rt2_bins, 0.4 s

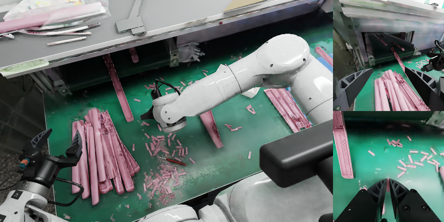R 423 106 38, 50 2 -86, 4 -100 0, 5. L 360 409 215, 88 -39 -29, -40 -92 2, 90. Camera 49 200 796, 43 -15 -89, -33 -94 0

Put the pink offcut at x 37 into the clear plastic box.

0 136 78 136 128 130 154 255 128 128 128 128 128 128 0
